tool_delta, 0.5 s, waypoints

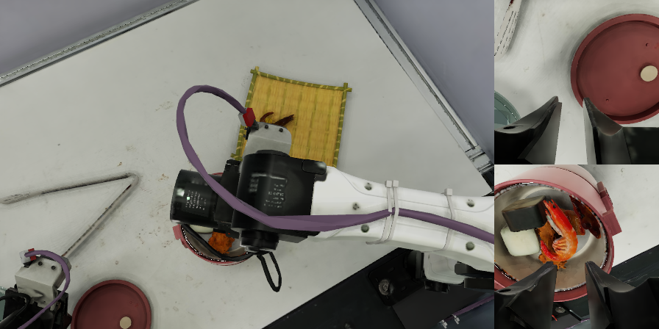R 0 591 76, -4 97 26, 98 9 -18, 28. L -311 699 -74, 13 90 41, 96 -1 -27, 22. Camera 775, 1 96 27, 100 -1 0

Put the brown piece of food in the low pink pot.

R548499471520497456499 L500500500500500500499
